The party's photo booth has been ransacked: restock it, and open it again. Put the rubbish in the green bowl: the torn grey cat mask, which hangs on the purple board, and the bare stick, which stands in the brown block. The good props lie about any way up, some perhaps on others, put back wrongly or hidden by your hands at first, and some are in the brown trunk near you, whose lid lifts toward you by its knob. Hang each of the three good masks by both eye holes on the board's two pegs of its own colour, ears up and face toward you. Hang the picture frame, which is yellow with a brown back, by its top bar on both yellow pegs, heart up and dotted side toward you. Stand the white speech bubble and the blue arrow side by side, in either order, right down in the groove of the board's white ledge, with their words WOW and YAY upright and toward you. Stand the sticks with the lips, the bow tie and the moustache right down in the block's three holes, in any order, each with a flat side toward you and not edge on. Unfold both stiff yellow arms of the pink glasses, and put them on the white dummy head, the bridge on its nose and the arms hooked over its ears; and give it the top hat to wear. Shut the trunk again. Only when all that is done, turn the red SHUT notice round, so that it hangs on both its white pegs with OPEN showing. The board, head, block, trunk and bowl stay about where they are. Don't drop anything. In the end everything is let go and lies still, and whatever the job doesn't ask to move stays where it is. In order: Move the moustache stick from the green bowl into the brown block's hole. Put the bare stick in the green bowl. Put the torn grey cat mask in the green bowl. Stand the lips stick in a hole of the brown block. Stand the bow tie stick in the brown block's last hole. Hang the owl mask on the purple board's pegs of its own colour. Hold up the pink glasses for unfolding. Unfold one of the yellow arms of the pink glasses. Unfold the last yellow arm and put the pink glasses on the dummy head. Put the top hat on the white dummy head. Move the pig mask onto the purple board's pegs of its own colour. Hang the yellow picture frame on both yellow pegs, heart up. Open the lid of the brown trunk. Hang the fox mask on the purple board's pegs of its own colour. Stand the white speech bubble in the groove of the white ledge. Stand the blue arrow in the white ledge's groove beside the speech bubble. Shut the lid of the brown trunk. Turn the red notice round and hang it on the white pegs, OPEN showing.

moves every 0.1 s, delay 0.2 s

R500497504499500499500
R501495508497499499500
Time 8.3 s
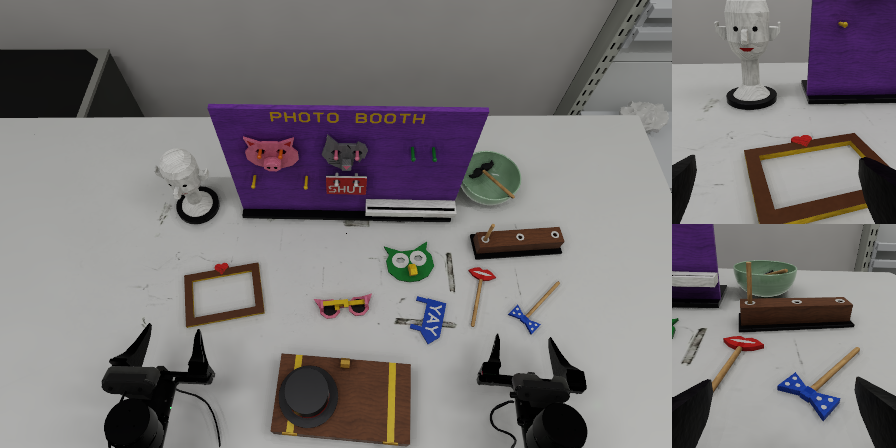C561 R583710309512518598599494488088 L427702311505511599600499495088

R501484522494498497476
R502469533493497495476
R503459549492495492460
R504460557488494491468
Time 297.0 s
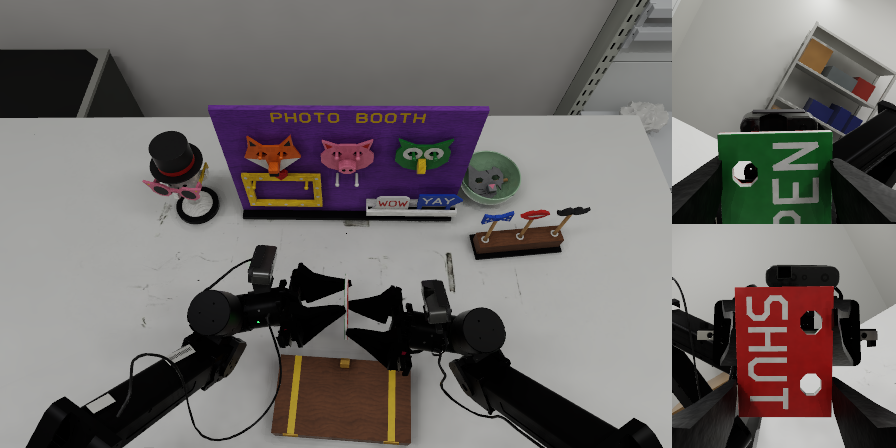C561 R502673305403482513502551586058 L504664310598480507495449414057

R519505499
R525507498
R525506497
R515504498
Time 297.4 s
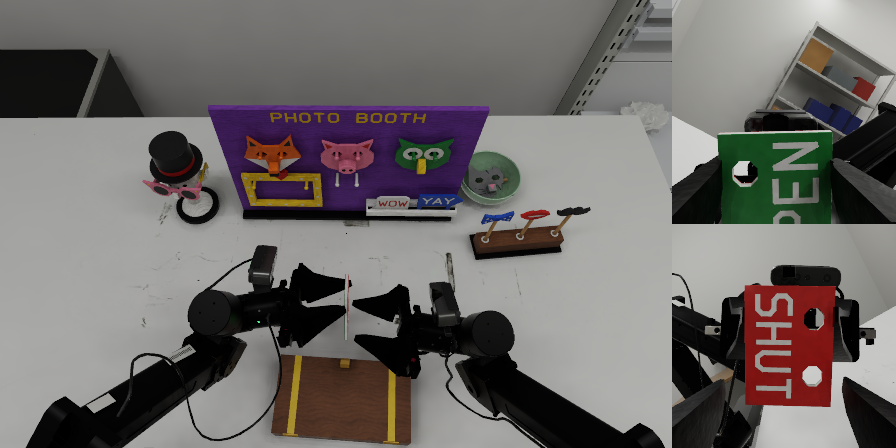C561 R506673304403481513502549587072 L504664310598480507496449414057

R506502500
R501502501
R501503502
R501503502
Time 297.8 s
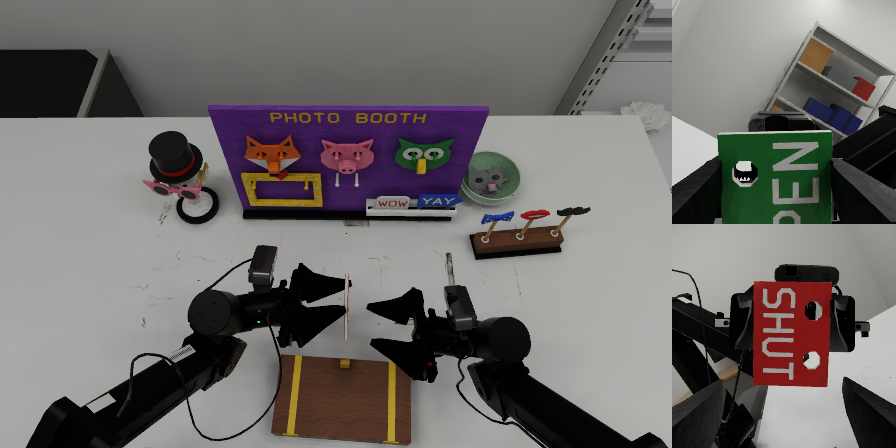C561 R511674303403481512501549587072 L504664310598480507496449414057

R501502502
R501502502
R501502502
hold
hold
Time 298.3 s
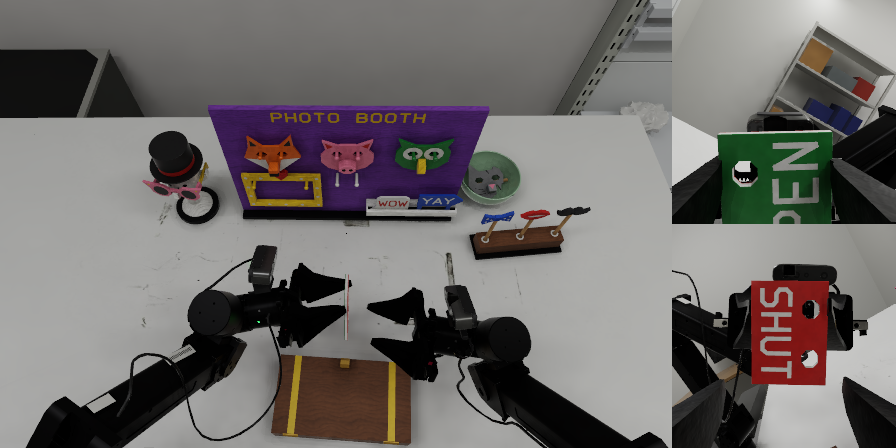C561 R511674303403481512501550587072 L504664310598480507495449414057

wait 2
R505500502499505499500 L501502505504496500490
R511500503499508498500 L501504510508492501490
R523500507499517496500 L502510521518482503490
R532501510499524494500 L503516530526475505490
R541503513498530489500 L504521539533468510490
R546506515497533486500 L504521543537464513490
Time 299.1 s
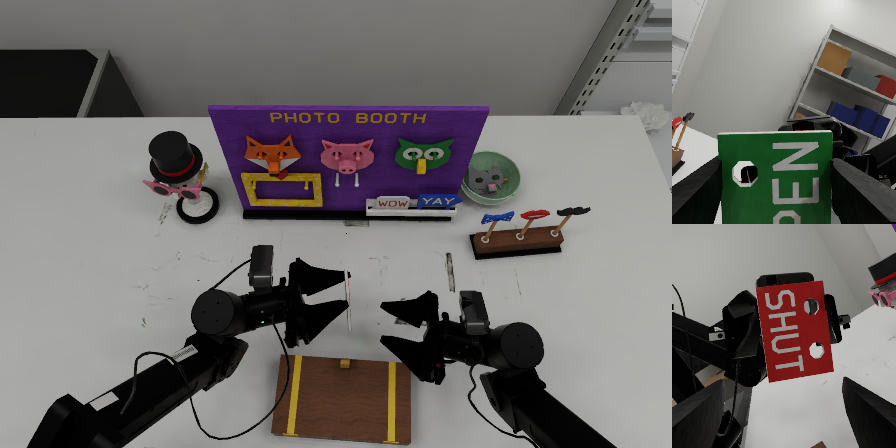C561 R517674305405484527515551584072 L505666315596479517509462408057

R548508515495533481500 L503520545538462519490
R549506515495532479500 L502520545537462523490
R549505513494530476500 L501519544535463529490
R548506511493528474500 L501521543532464533490
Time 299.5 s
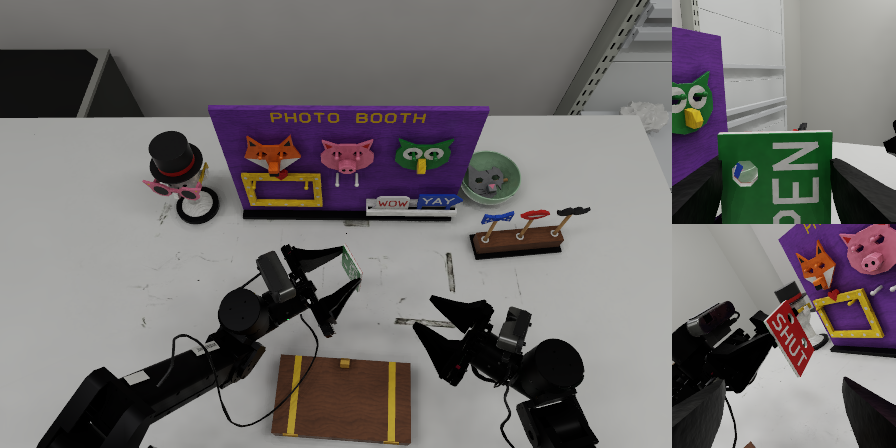C561 R534674309422501563556547568072 L507674330586481548550509414057

R548504510492525471500 L501520542528466537490
R549503509491523470500 L501522542525467540490
R545502508491520471500 L500522541522468543490
R540502506491517473500 L500524539519469545490
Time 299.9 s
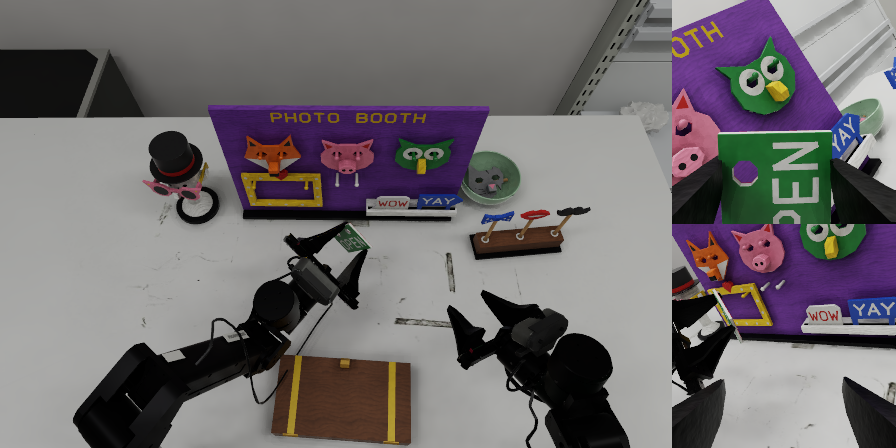C561 R552676314453529584587529539072 L509680346565487575565561454057

R529500504494511480500 L500522538514472545490
R519498502496506486500 L500521537511474545490
R509496501499503493500 L499516534507481536490
R504494501501501497500 L499514530504486528490
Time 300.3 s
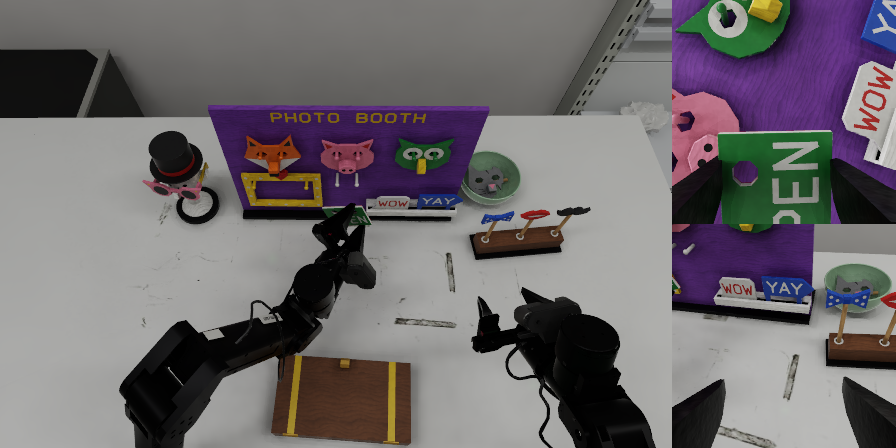C561 R565678316481549585598504519072 L510687361539495592531595492057

R501494501 L499509522502492516490
R499493501 L498507515501496507490
R499493501 L499505507
R499493501 L500503503
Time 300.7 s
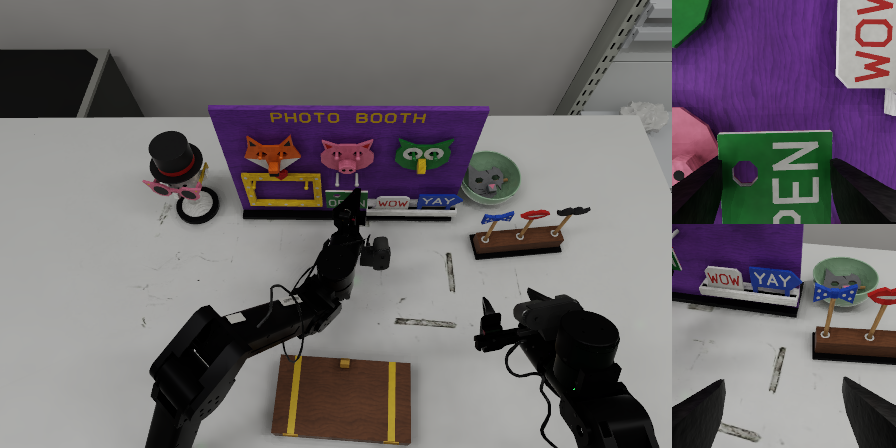C561 R567678316485551585598500517072 L510691371525499597501600501057

R499494500 L501502501
R499496500 L501503501
R499497500 L500504501
L500504501
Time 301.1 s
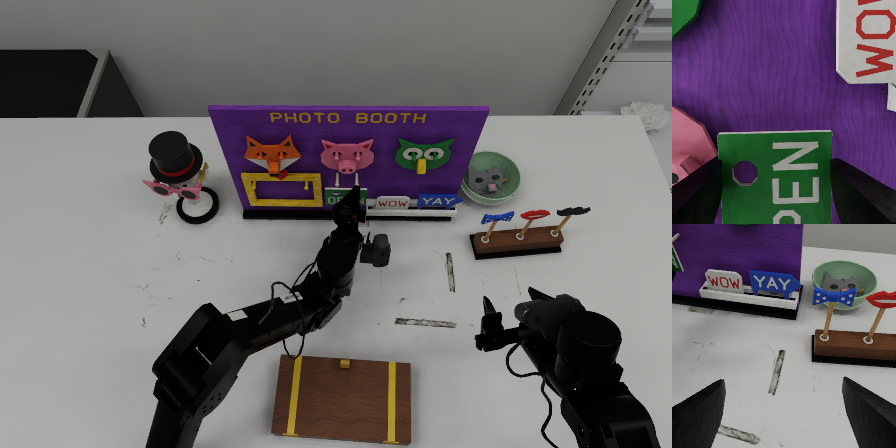C561 R567677316485550585598500518072 L509691372524498597500600502057

L500502501
hold
hold
hold
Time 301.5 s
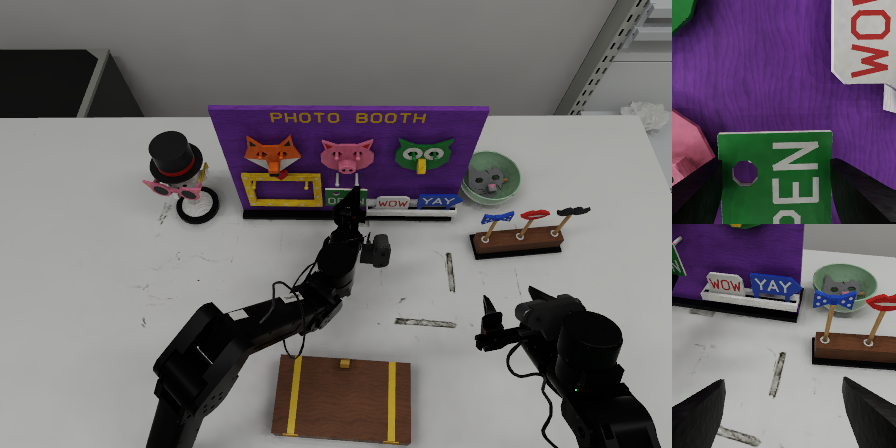C561 R567677316485550585598500518072 L509691372524499597500600501057

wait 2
L500501501
L500501502
L501501504
L501501506
L501502508
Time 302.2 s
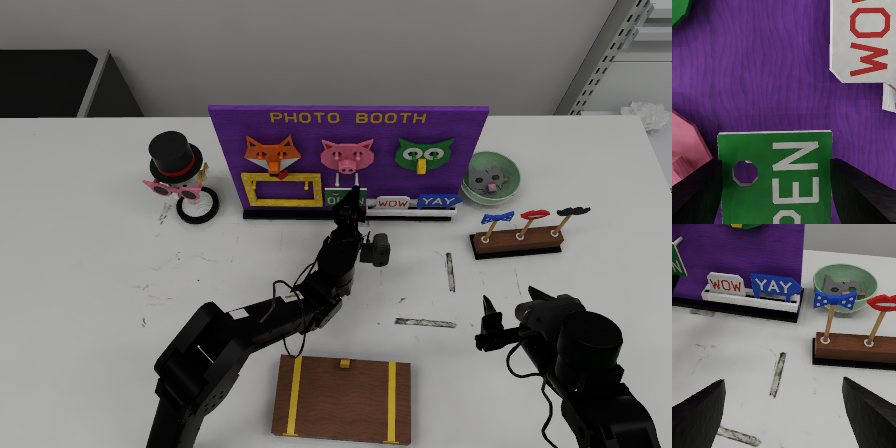C561 R567677316485550585598500518072 L509692373524499597500600501057

L501502510500499500490
L501501511
L501501510
L500501508
